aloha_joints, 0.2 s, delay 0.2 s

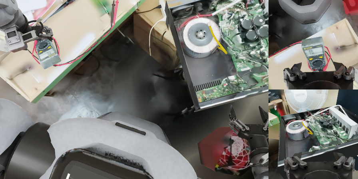R joints -117 72 71 136 23 -32 -38, 295 -326 141, 78 22 -59, 28 -96 1, 90. L joints 92 66 -3 -123 -3 -17 3, 280 391 130, 0 0 -100, -61 79 0, 89. Camera 109 -8 1002, 14 5 -99, 32 -95 0
[1.609, 1.152, -0.047, -2.147, -0.046, -0.295, 0.053, 0.99, -2.049, 1.252, 1.233, 2.373, 0.406, -0.560, -0.655, 1.00]

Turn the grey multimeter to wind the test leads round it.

[1.618, 1.151, -0.059, -2.144, -0.227, -0.277, 0.114, 1.00, -2.049, 1.252, 1.233, 2.373, 0.406, -0.560, -0.655, 1.00]
